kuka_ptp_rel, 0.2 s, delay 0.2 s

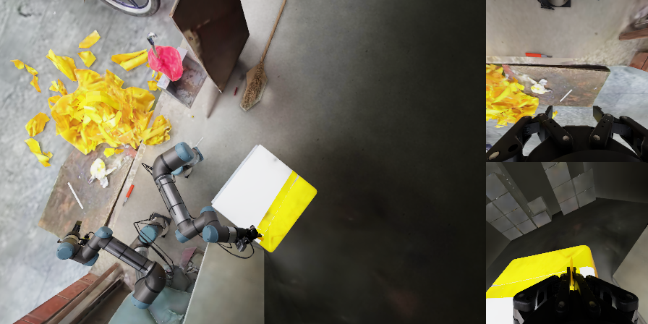R joints -128 -87 69 -116 -55 -183, -664 -100 824, -80 -11 -59, 16 91 -38, 6. L joints 72 -126 113 -103 -81 -17, 375 314 612, 46 2 -89, -2 100 1, 87. Camera -464 -387 2109, 1 -4 -100, -94 -35 0

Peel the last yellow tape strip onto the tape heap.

R: PTP_REL {A1 1.21, A2 -0.80, A3 0.36, A4 -1.07, A5 -0.62, A6 0.49}
R: GRIP(0.4)
L: GRIP(87.6)
